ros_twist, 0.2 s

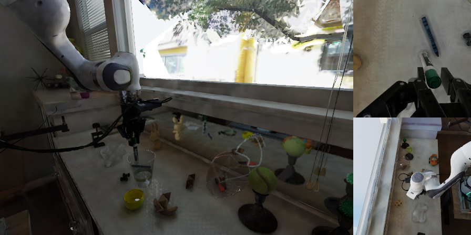R 505 170 102, 0 1 -100, -97 -26 0, 29. Camera 208 -444 396, 63 72 -28, 75 -66 -2

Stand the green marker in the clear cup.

twist: {linear: {x: -0.003, y: -0.001, z: -0.002}, angular: {x: 0.01, y: 0.01, z: -0.02}}
gripper: {position: 0.000}
